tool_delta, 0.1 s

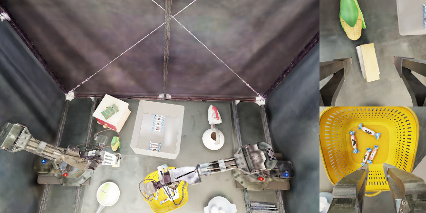R 25 1108 120, -14 99 -5, -37 0 93, 24. L -244 1158 270, 33 87 36, 94 -26 -23, 62. Camera 1243, 0 90 43, 100 0 0

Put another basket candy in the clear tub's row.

R500454551502496494501
